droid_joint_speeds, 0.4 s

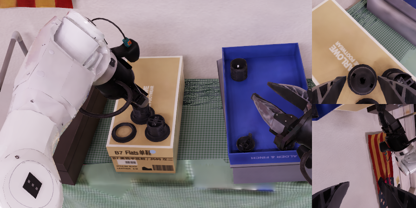R joints 29 -37 -44 -108 -67 27 -6, 543 -38 298, 67 74 4, -73 65 21, 48. L joints -22 -67 49 -36 -82 43 -61, 630 225 159, 25 -29 -92, -68 -73 5, 51. Camera -2 3 957, 61 18 -78, 11 -98 -14

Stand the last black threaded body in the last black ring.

[-0.25, -0.05, 0.23, 0.03, 0.62, 0.03, -0.04, 0.46, -0.22, -0.11, 0.32, 0.16, -0.06, 0.01, -0.37, 0.40]
